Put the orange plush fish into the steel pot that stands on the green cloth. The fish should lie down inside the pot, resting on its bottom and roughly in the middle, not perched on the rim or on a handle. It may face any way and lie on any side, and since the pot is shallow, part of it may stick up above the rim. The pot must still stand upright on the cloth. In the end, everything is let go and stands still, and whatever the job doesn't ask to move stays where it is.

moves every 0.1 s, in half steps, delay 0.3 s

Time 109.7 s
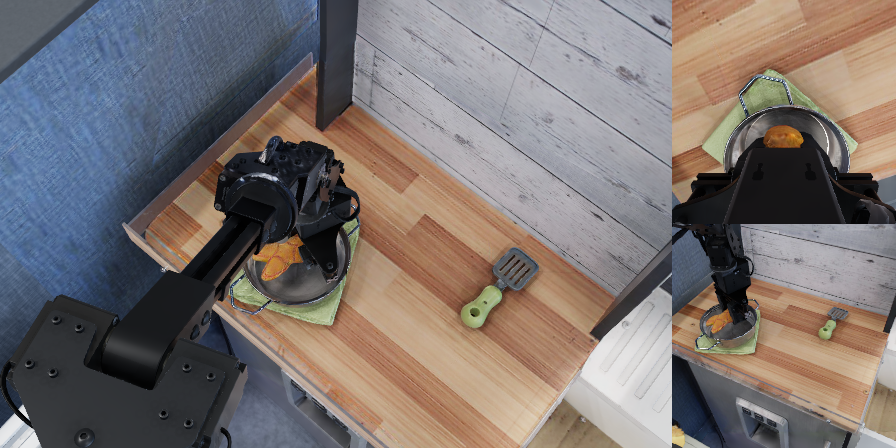C567 R497685323499600502457498590019

R500518498
R500516498
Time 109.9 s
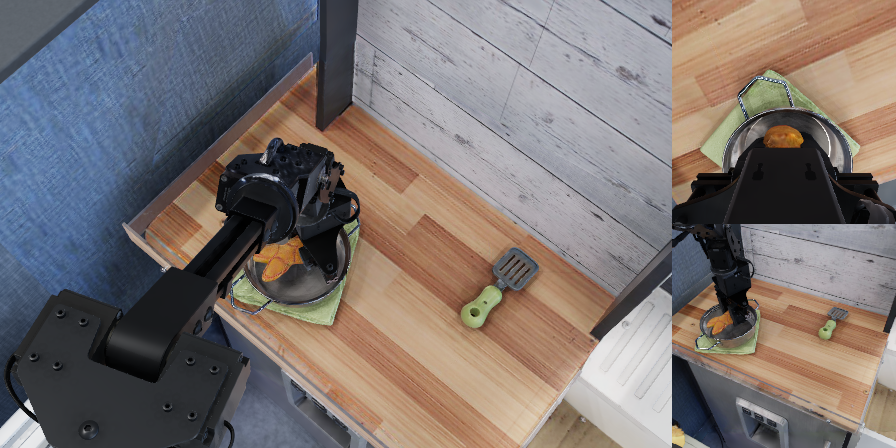C567 R497686323499600502457498590019

R501516498
R502512500
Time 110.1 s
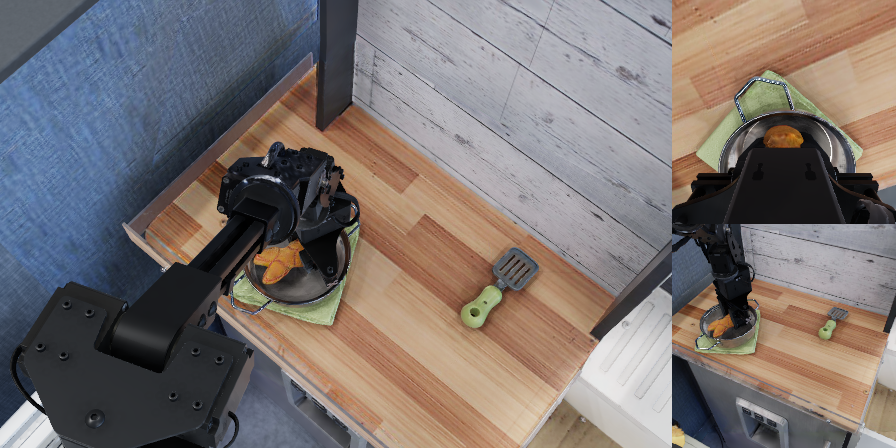C567 R497688323499600502457498590019

R500508500
hold
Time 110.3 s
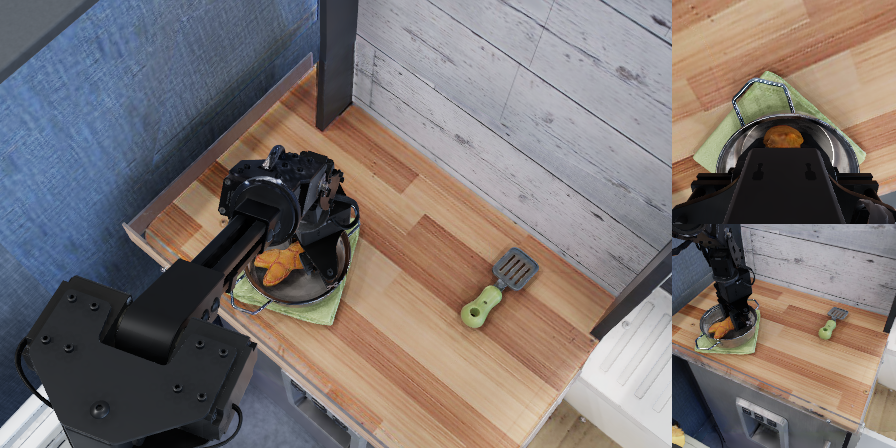C567 R497690323499600502457498590019

hold
hold
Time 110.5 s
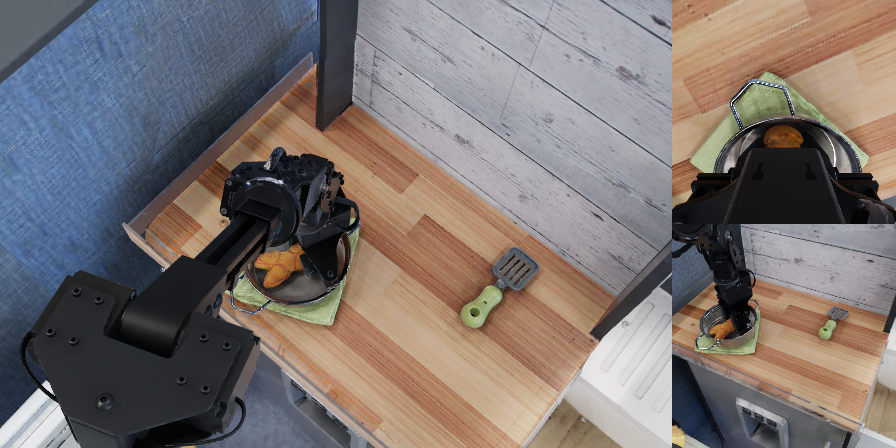C567 R497691323499600502457498590019

R500500498500500498519
R500500498500500500519
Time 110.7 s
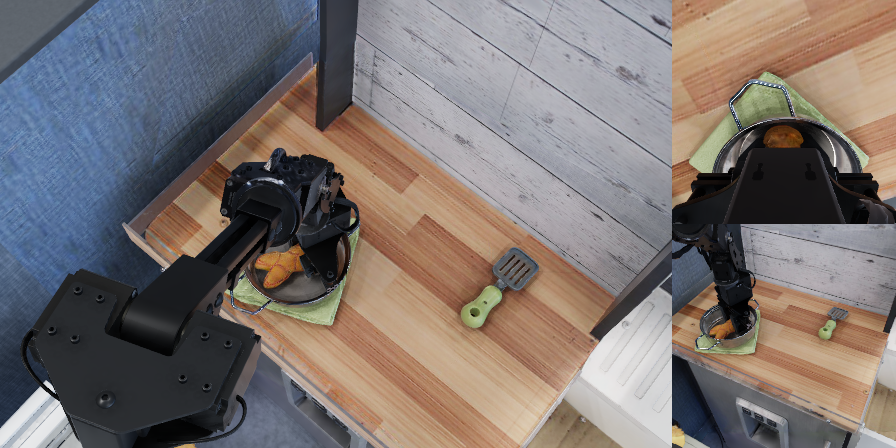C567 R497691323499600502457498590019

R500500500500500500514
hold
hold
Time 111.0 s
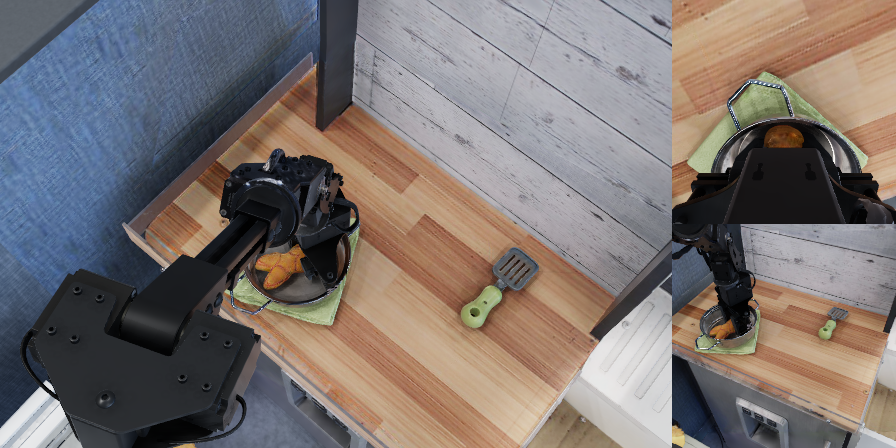C567 R497691323500600501458499591029

hold
hold
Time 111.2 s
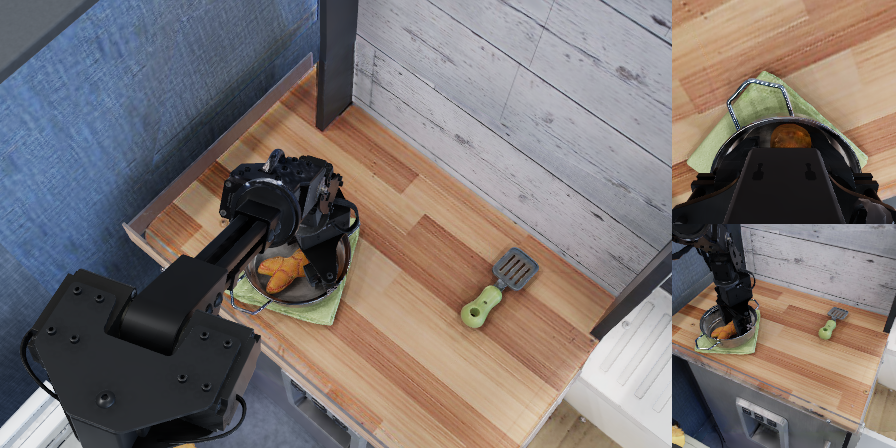C567 R497691323500600501457499591037

R500482502
R501462504
R503436505
R501416506
R501400506506500499512
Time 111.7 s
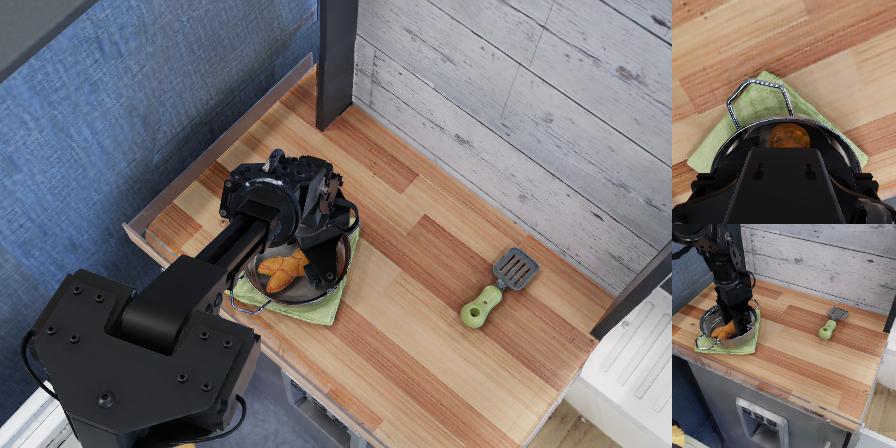C567 R497691323499600500458500591037

R501396504506498499512
R501434504506500499506
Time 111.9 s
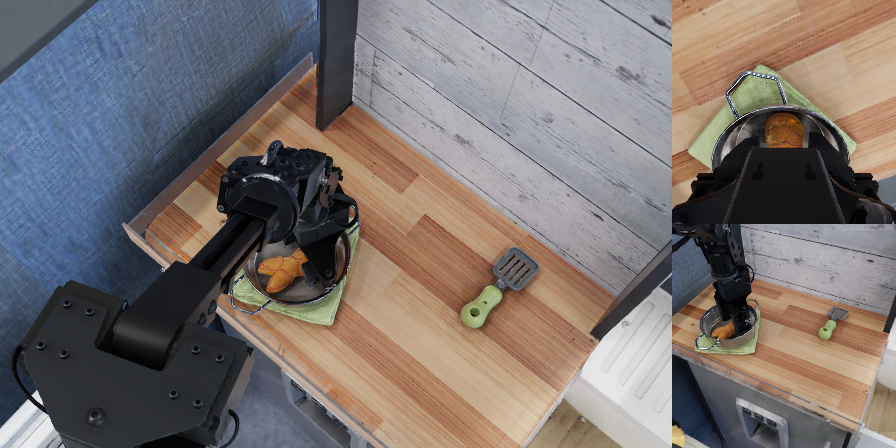C567 R497686322499600498458501591037

R501472504
R500492500
